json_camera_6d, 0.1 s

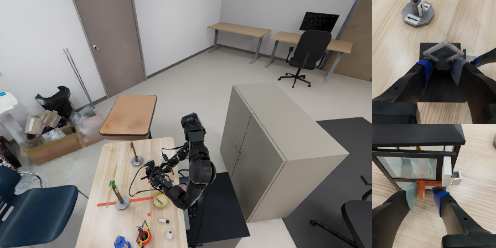R -189 342 1239, -80 60 4, -42 -60 68, 20. L -235 303 1165, -39 -11 91, 89 -30 34, 22. Camera 1116, 0 -75 -66
{"right": {"position": [-0.189, 0.342, 1.239], "rotation": [-0.425, -0.530, -0.734, -0.418, -0.604, 0.678], "gripper": 0.020}, "left": {"position": [-0.235, 0.303, 1.165], "rotation": [-0.235, -0.948, -0.213, 0.890, -0.298, 0.344], "gripper": 0.022}}

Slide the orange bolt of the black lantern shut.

{"right": {"position": [-0.194, 0.344, 1.235], "rotation": [-0.418, -0.523, -0.743, -0.450, -0.591, 0.670], "gripper": 0.000}, "left": {"position": [-0.236, 0.303, 1.165], "rotation": [-0.234, -0.949, -0.213, 0.890, -0.297, 0.345], "gripper": 0.009}}
